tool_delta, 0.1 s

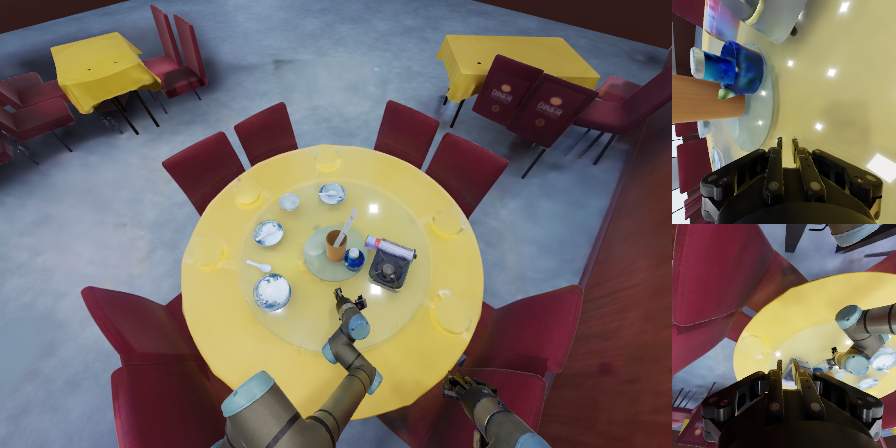R 330 818 39, 2 89 46, -100 0 5, 19. L 8 1175 380, -25 74 62, 26 67 -70, 17. Camera 1224, 0 83 55, 100 0 0

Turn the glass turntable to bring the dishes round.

R500500500500500500501 L515505498500496496501
